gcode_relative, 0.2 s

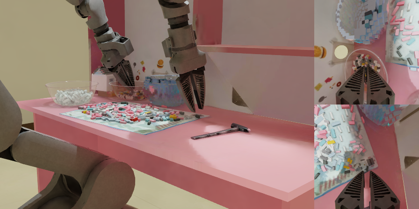R 556 -238 41, 25 -6 -97, 93 -25 26, 18. L 625 160 49, 50 -1 -87, -86 -13 -49, 5. Camera -276 -986 258, 66 73 -19, 74 -67 0

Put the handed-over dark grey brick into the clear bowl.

T1 G91 G1 X0.9 Y-0.1 Z-4.0 A0.0 B0.0 C0.0 S20.0
T2 G91 G1 X1.2 Y-1.0 Z-0.2 A-0.1 B-0.2 C0.0 S0.7
